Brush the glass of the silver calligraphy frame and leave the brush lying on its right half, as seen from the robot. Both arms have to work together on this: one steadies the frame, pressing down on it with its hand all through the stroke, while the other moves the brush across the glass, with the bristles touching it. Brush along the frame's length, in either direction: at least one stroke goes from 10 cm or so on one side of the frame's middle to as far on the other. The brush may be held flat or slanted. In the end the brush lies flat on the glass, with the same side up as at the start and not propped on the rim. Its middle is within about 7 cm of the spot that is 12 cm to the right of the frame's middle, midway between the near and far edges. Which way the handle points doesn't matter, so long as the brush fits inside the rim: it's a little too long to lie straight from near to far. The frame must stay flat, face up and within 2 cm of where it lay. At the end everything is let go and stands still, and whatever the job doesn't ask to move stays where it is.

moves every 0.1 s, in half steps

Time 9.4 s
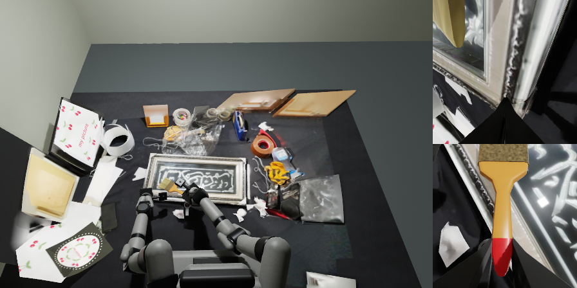C556 R462848396455585528555502584020e527774315 L408858401484584553506554416000e428775298

R500494507 L505522480
R500496507 L506524478
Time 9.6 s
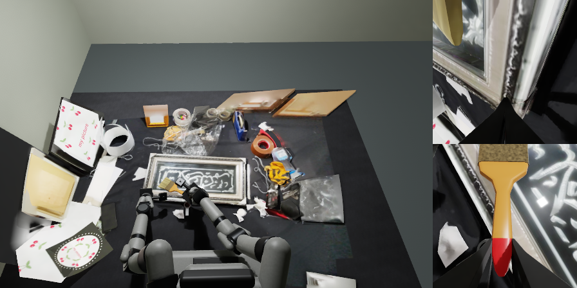C556 R463847396456585528555501584020e527774315 L408858401484583553505555416000e427775297

R500496504 L507522481
L507522481
